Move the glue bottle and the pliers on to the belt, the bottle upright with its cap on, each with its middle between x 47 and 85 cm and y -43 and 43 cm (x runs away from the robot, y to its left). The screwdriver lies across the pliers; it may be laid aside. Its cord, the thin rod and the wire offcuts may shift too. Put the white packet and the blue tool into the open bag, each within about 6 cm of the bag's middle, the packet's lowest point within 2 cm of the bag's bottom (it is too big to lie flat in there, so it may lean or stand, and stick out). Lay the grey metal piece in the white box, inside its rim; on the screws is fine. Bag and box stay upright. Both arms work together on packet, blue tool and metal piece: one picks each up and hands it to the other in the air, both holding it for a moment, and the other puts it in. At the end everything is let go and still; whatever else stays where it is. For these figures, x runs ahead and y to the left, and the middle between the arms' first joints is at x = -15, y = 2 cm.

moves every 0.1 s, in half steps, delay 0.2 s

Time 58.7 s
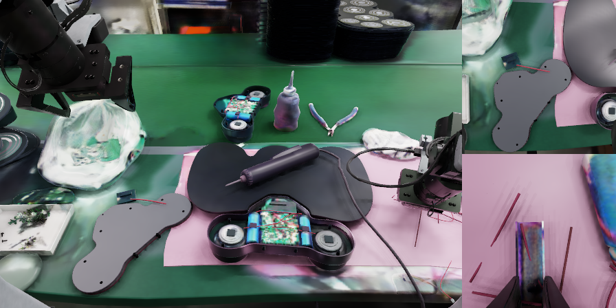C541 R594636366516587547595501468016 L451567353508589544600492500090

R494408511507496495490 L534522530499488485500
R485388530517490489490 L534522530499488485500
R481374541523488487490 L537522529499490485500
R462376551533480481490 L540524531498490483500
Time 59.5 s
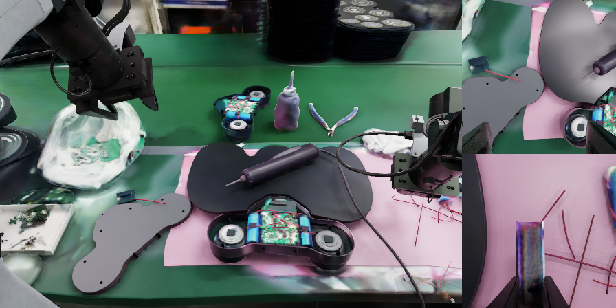C541 R583622364511586549598499479016 L462572359514589543598481508064

R454412549540480476490 L543522528498492483500
R453400557548478476490 L545526528496492483500
R450396559550478476490 L545526530496492483500
R455400556548480478490 L543524526495492485500
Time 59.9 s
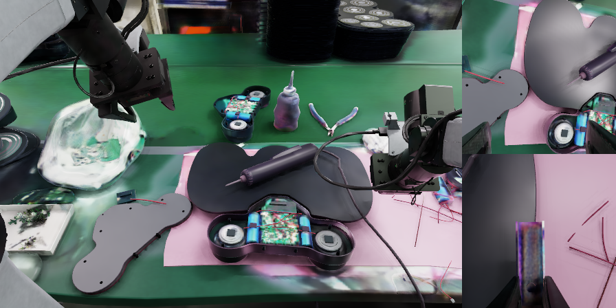C541 R572618363508583555600495493016 L467574362518588543596475512064

R450392559552480479490 L545526526495492485500
R446390558554480479490 L547526527494492482500
R449394554551482481490 L543524526495492485500
R442394557555480482490 L547526527493492484500
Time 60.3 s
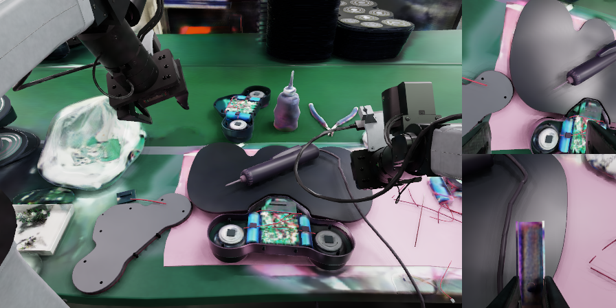C541 R563613365505576565599488507016 L473576365521588542594470516064

R438394558557478482490 L549526527494492482500
R445400553554482485490 L546524524493492484500
R437402554558482488490 L545522526493492484500
R430404556563480491490 L549520527493492484500
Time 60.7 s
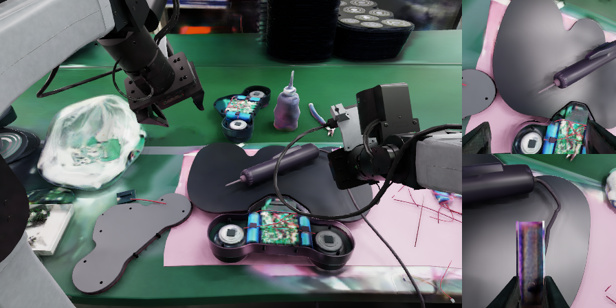C541 R552609367500569572596479520016 L479579368525588540591465520064

R435406553561482493490 L545516526495494485500
R430410556562482495490 L547512529496494483500
R425414559564482498490 L548508531498492483500
R428422556560484499490 L546504531500492484500
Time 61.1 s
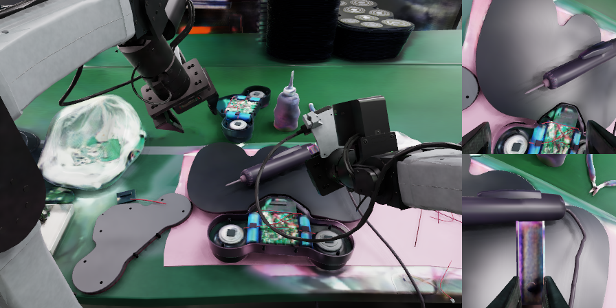C541 R541608369492559580591471531016 L484584370528589536589462525064

R425426553559484501490 L548502531500494484500
R418418554565484504490 L546498531500494484500
R421416552564484508490 L543496530499494485500
R417418549565484510490 L543498528499494485500
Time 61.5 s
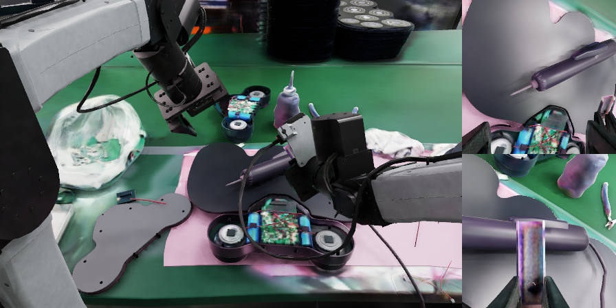C541 R530610371483550585585463538016 L489587373531589534586459530064

R415412551567484513490 L541500526499496487500
R420410546564486514490 L538500525499496487500
R425408541562486516490 L538500525499496487500
R428404539562488518490 L540500525499496487500
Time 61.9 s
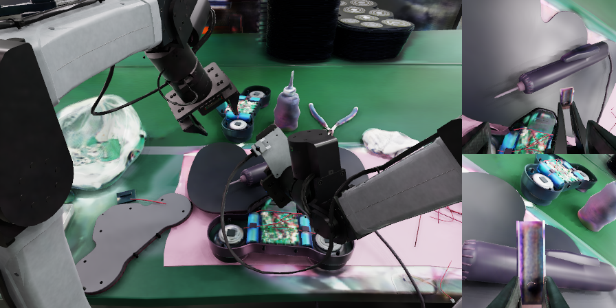C541 R518614374473539588579456543016 L493588375533588533584456533064

R445404535553492518490 L539508527501498488500
R463400531545496518490 L537518527502498490500
R477390530543500520490 L533526528502500492500
R481394529538502521490 L531534525501500494500
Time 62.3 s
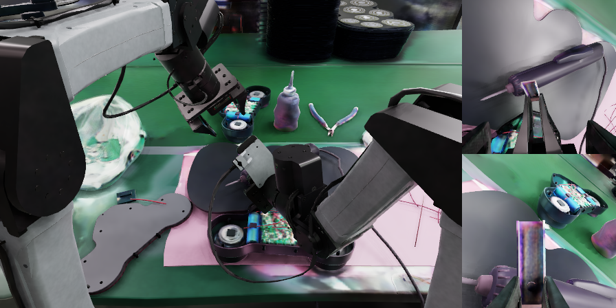C541 R510617376466530589575451545016 L497590377535588532581454535064

R482404527535502518490 L525532518
R484410525531502517490 L523536515
R485416523529502517490 L522536513
R490432518524502513490 L522540513
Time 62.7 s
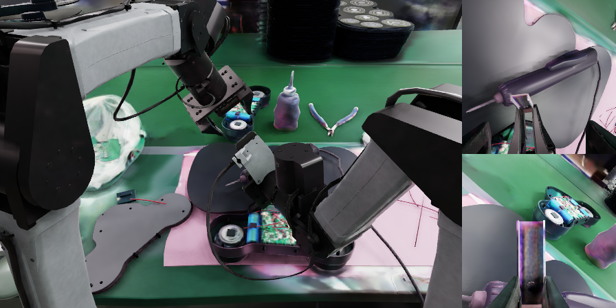C541 R509613377466525591575450542016 L500592380537587534581452535064

R495452511518502510490 L519538508
R499470506511502506490 L517534508
R500482502507502504490 L515532507
R500492502 L516536510
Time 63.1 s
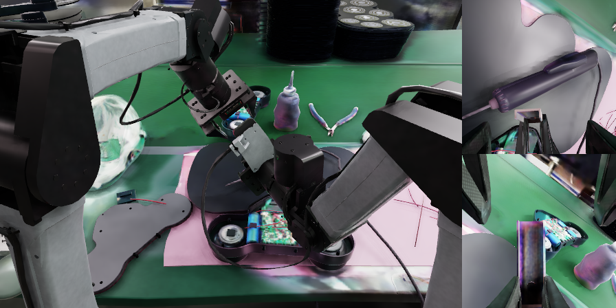C541 R507605380465513593578450537016 L502595381537586534580452535064

L517540508
L515538507
R500506500 L513532505
R500506500 L509524504
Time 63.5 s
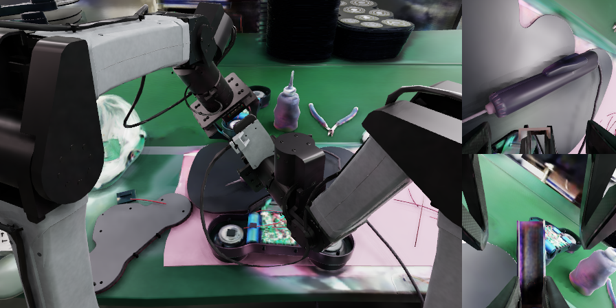C541 R507602380465510593579450535016 L503597382538586534580451535064

R500506500 L510522502
R500506500 L508524502
R500506500 L508524502
R500506500 L506520501
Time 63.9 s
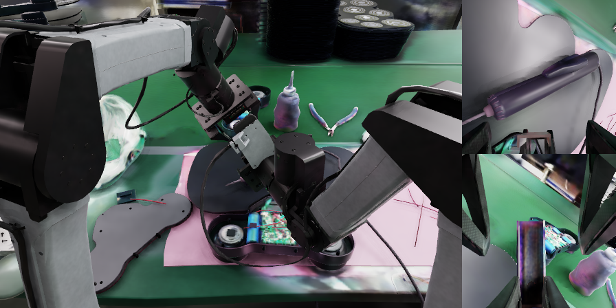C541 R507602380465510593579450535016 L503598383538586534580451534064

R500506500 L504512501
L502504500
hold
hold
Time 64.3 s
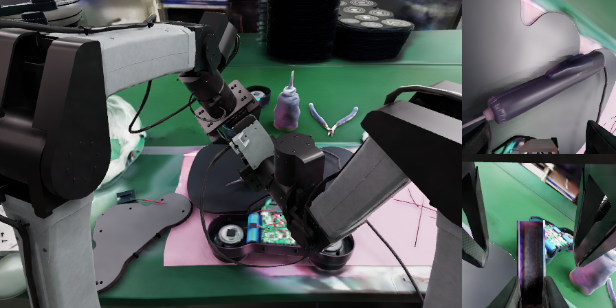C541 R507603380465510593579450535016 L504600383538587533580452535064

hold
hold
L500498498500500500460
L500498498500500500460
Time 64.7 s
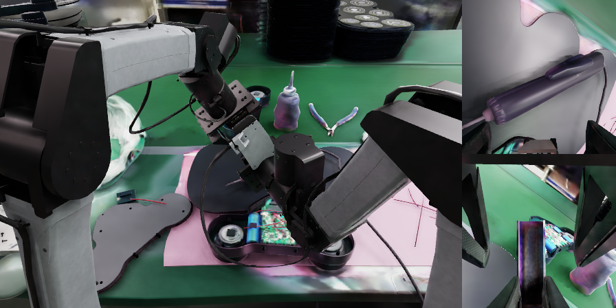C541 R507603380465510593579450535016 L504601383538586533580452535064

L500498498500500500461
L500498498500500500481
L500498500500500500489
L500498500500500500489
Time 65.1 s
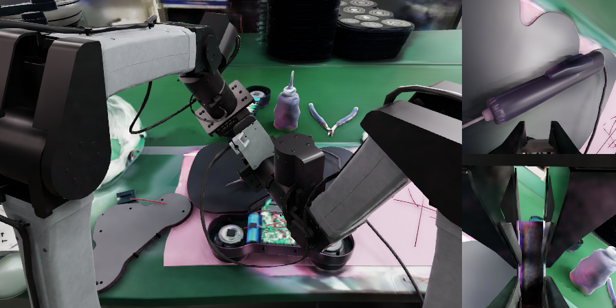C541 R507603380465510593579450535016 L504601383538586533580452535017

L500498500500500500489
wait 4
R500500498498500500540
R501500496498500500540
R503500497498500500530
R503500495
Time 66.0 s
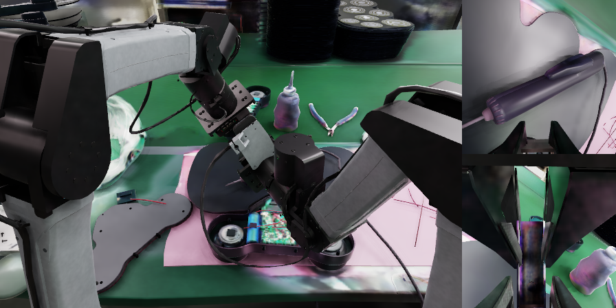C541 R507603380465510593579450535040 L504601383538586533580452535017

R515498469 L480478487
R527496442 L462456475499500504490
R530496437 L459452472
R545492453492506500500 L437454468498500508490
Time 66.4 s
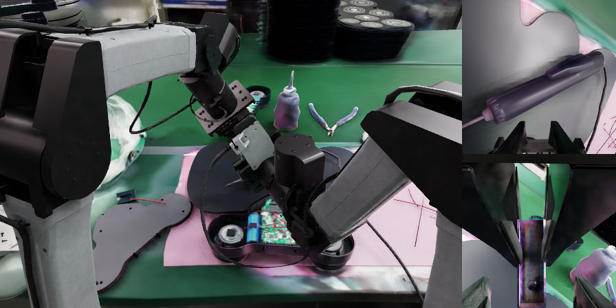C541 R507603380465510593579450535055 L504601383538587533580452535017

R561496473485512501500 L416462471500500510490
R579512476478516499500 L400476470497500514490
R572528479476516499500 L417486469497502514490
R572544481470516497500 L418500461492504517490
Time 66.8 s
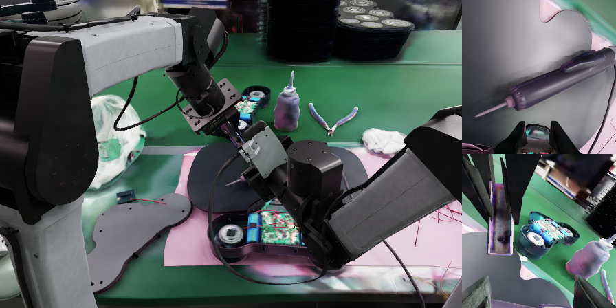C541 R513600372466512593579450535055 L496598380534589531581455538017

R574552481466516497500 L415506457492504519490
R586550480464518498500 L399506455491504523490
R570542479467514499500 L411500460494502519490
R565548475465512500488 L411498460493504521490
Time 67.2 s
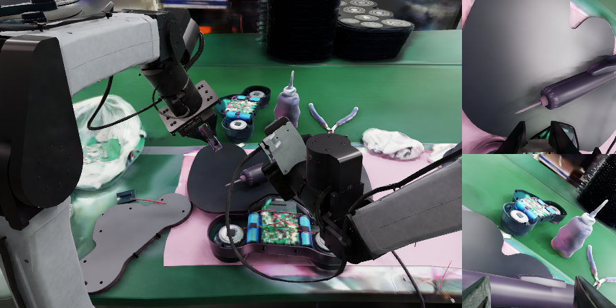C541 R523602372476520595582452531055 L486599377530591527583461540017

R563554475463512500488 L407504457493504521490
R573550475463514502493 L396508452490502525490
R556538478471510504500 L409504457491502523490
R554530479471508504500 L413504456491504523490
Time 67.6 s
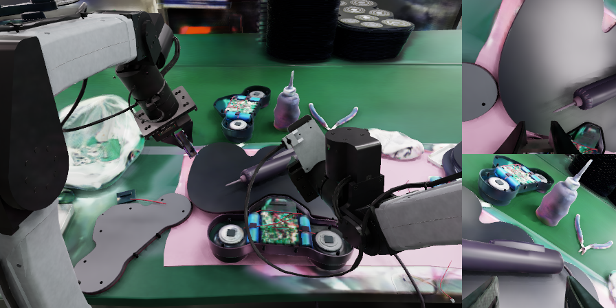C541 R535606371486532594584454529044 L474600374524594525585467541017

R555526483470508506500 L410506453489504520490
R565522486470512506500 L396510450489504522490
R548514486476508507500 L412506454489504520490
R547518482476508507500 L416508453487506520490
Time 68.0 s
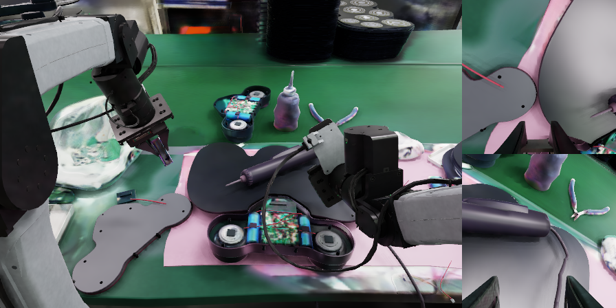C541 R546610370494544589586456527044 L462602371518596521587474542017

R551520481474510508500 L417510451486506517490
R564518481472514508500 L403516448484506517490
R547510484478510507500 L417514451484504515490
R545514481475508509500 L421518450480508514490
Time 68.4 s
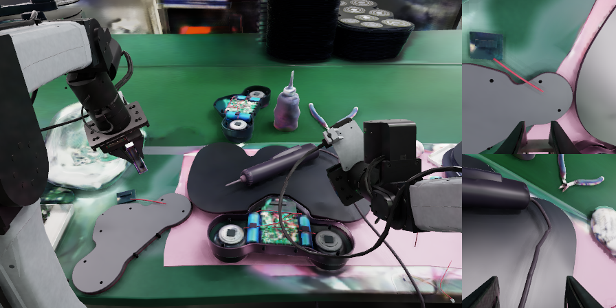C541 R556613370501554584588460524044 L450604368512598518588481543017

R547522480473508510500 L421524448479508512490
R560524480471512512500 L408532443475508511490
R543526481475508513500 L423534448475506509490
R538532478472508514500 L426540447472508508490
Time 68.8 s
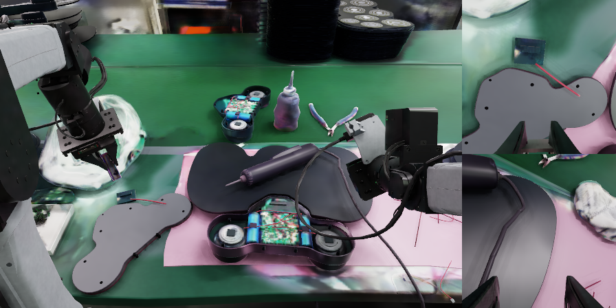C541 R566613370507561579591464519044 L438606365508599515589486544017

R540534476472508516500 L428540447472510506490
R552532479470512516500 L414540442471510504490
R539526480474508515500 L427530449474508505490
R536528477474508517500 L429526451475510503490
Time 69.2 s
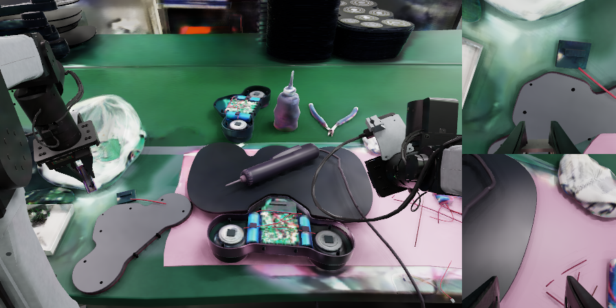C541 R576615369511569572594469515044 L427611361506600508589491544017

R538530476473508519500 L428522455475512503490
R550532476472512523500 L414524454475510501490
R534526477477510520500 L428516455477508501490
R539528474476510523500 L440522456479508502490
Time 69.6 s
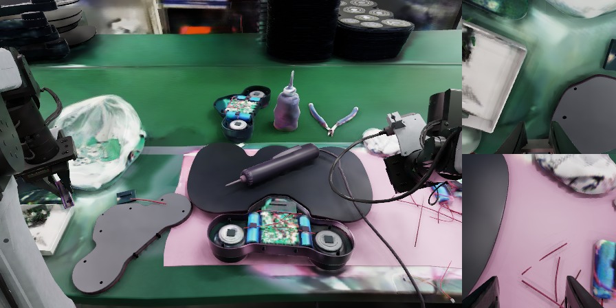C541 R585618369514575564596475509044 L416617357506600499590495543017

R545530473474514527500 L448530458480510500490
R548528476474516527500 L453530463480510500490
R543528473474516527500 L462532469484506500490
R527528471476512527500 L476524478487506501490
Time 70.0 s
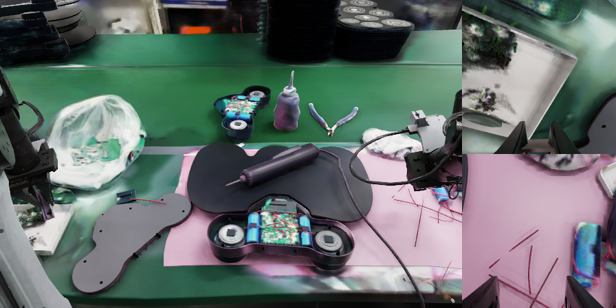C541 R596620369514581556598482502044 L407622354507600493591497542017

R523528470477512528500 L483518484491506504490
R517526469480510526500 L485522482491504502490
R503522470485508523500 L488520481491504502490
R496518472485506521500 L491524477491504502490
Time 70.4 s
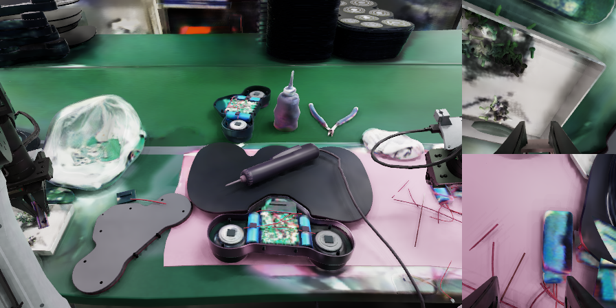C541 R605622369513586549599488495044 L404625353507599491591497541017

R495518474487506522500 L493526474490502500490
R499516477487506522500 L494528472488502499490
R501516476487508522500 L492526474490502500490
R497516475487508522500 L493528474488502499490
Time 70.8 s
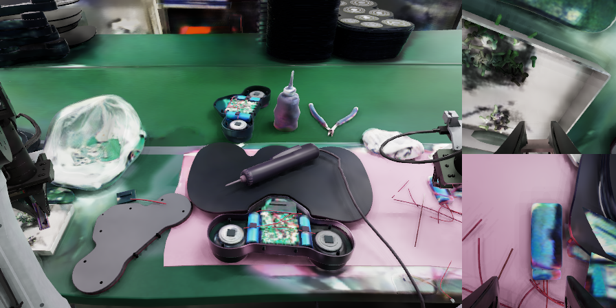C541 R608623368512588545599491492044 L404627353506599492592498540017

R497516477487508522500 L494528472488502499490
R493516476489508520500 L493526474488502499490
R487514477490506518500 L494520472488502499490
R481512475492504519500 L494516472490502500490
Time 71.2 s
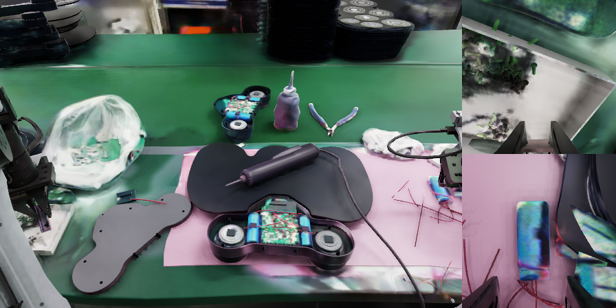C541 R611624368511590543599493490044 L403629354506599492592498540017

R480512477492504517500 L494514472490502500490
R482510480492504517500 L494512470488502499490
R482510480492504517500 L494510472488502499490
R483510482493502515500 L495510474490500500490
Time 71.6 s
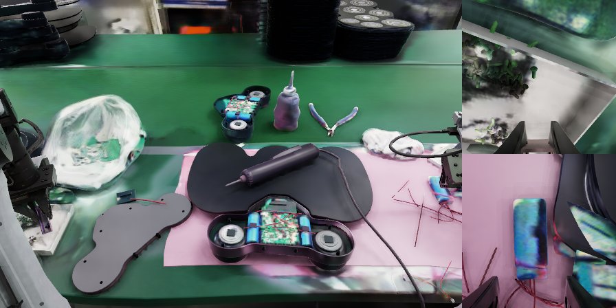C541 R611624367510590542599494489044 L403630354506599492592498540017

R487508485495502511500 L501508478490500500490
R492506490496500507500 L503504484492500498490
R495504495 L504500491
L504498493
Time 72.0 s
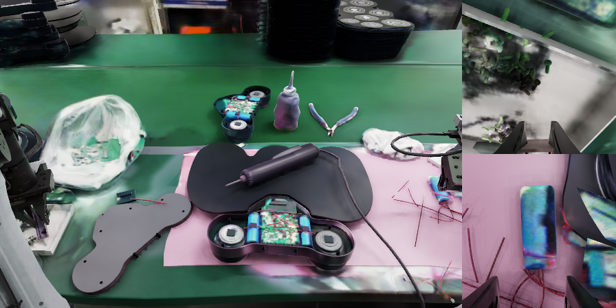C541 R609625365505592539599500488044 L402632351505599488592500540017

L503496495
L503496497
hold
hold
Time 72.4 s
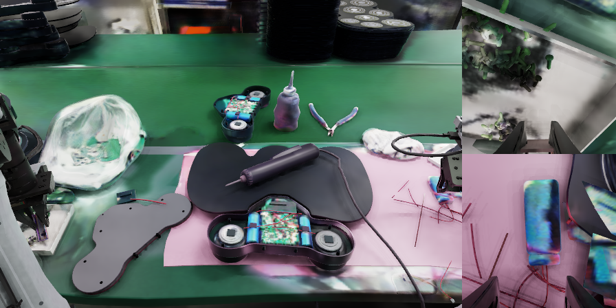C541 R609626365504592539599501488044 L402632350506599487592500540017

L499498504
L499498504
L499498504
L497498503
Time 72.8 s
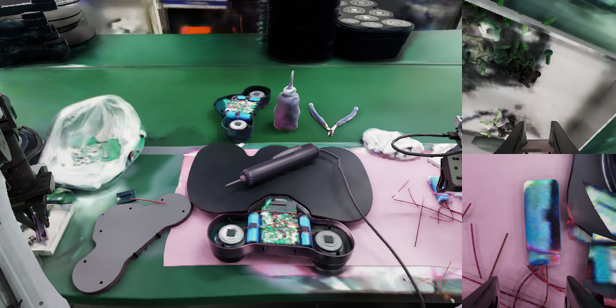C541 R609626365504592539599501488044 L403632350506599486592500540017

L499498504
L499498504
L499498504
L499498504
L499498504
L499498504
L499498504
R505516513500498498500 L499498504
R507528522500496498500 L497498503
R508526526 L499498504
R510522527505494495500 L499498504
R512512527508494493500
R512516527508496493500
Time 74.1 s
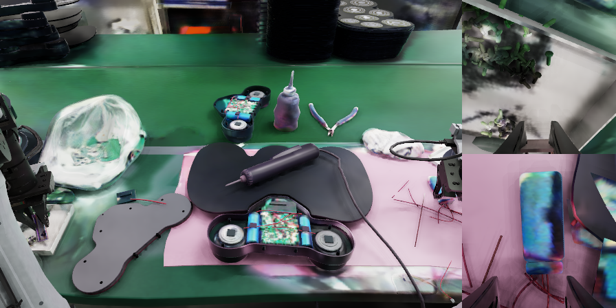C541 R609631365501593536599503488044 L403632350506599486592500540017

R513514523506496491500
R514512521506498491500
R514516521506498491500
R516520522506498491500
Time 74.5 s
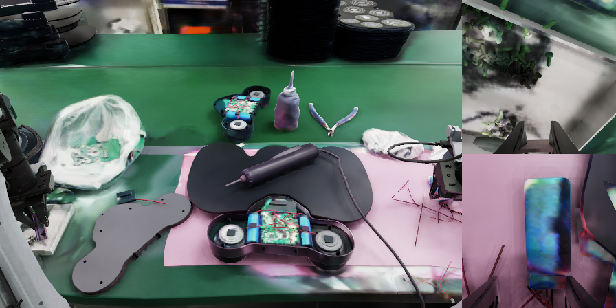C541 R608633367500593537599504489044 L403632350506599486592500540017

R516526522506498491500
R518530522506498491500
R516530522506498491500
R518530522506498491500
R518530522506498491500
R518530520506498491500
R516530522506498491500
R516530522506498491500
R516530522506498491500
R518530522506498491500
R508510510503500495500
R500488500500500500500
R500472502
R500458502
R496458499500498498500
R493466494500498498500
R496474489501498494500
R502476490504496491500
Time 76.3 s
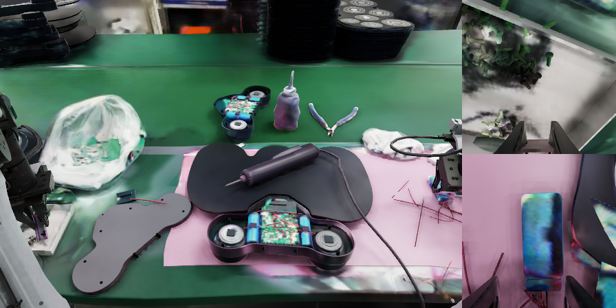C541 R610630369500593538599504490043 L403631350506599486592500540017

R506480491504496491500
R508484490504496493500
R508488490504498493500
R508492492504500493500
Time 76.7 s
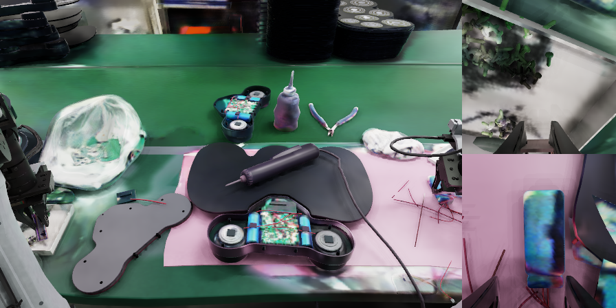C541 R609630368500593537600504491043 L403632350506599486592500540017

R504498493503500495500
R504496493503498495500
R503494495503498495500
R503494495503498495500
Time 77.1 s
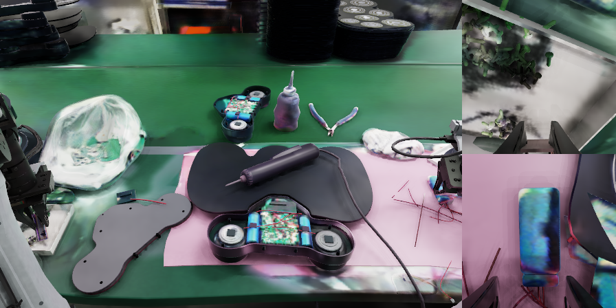C541 R610630368501593537600503491043 L403631350506599486592500540017

R501494494503500495500
R501494494503500495500
R501494494503500495500
R501492494
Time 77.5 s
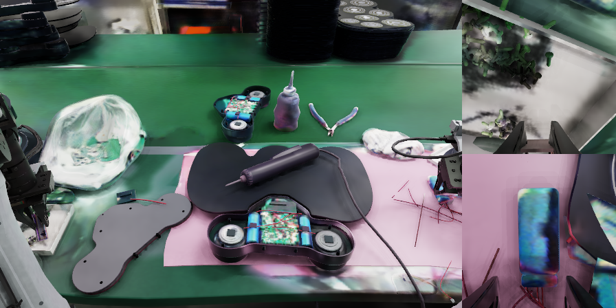C541 R610630368501593538600503491043 L403631350506599486592500540017

R503492495
R503492497
R504492499
R504494501
